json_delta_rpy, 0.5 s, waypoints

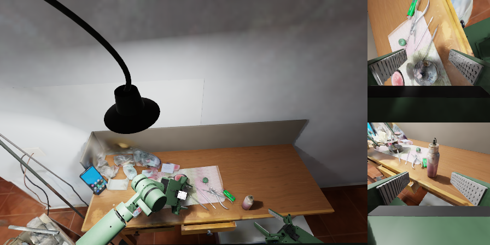R 362 -331 74, 72 48 -50, 56 -83 0, 85. L 451 -15 74, 21 -47 -86, -89 26 -37, 85. Base. Camera 111 -1 903, 71 0 -70, -1 -100 -1

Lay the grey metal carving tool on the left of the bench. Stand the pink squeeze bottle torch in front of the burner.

{"right": {"position": {"x": 0.0, "y": 0.2, "z": -0.1}}, "left": {"position": {"x": 11.5, "y": -16.3, "z": -23.8}, "rotation": {"roll": 10.8, "pitch": 3.0, "yaw": -15.4}}}
